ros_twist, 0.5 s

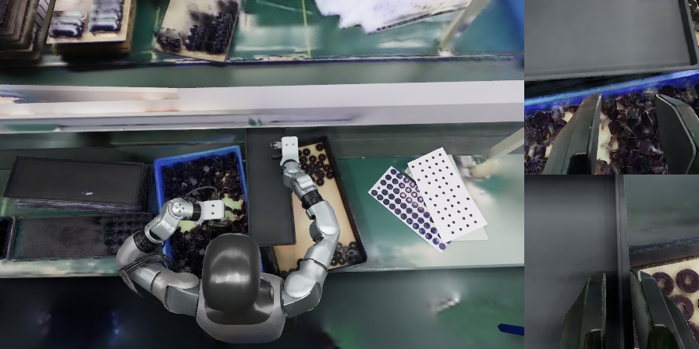R 470 -128 98, 80 6 -60, 6 -100 -3, 13. L 218 50 176, 3 -77 -64, -100 1 -6, 33. Camera 7 -47 1110, 35 0 -94, 0 -100 0

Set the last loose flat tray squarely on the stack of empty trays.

right_twist: {linear: {x: 0.031, y: -0.011, z: 0.007}, angular: {x: -0.02, y: -0.01, z: -0.43}}
right_gripper: {position: 0.000}
left_twist: {linear: {x: -0.026, y: -0.075, z: -0.020}, angular: {x: 0.03, y: 0.01, z: -0.39}}
left_gripper: {position: 0.034}
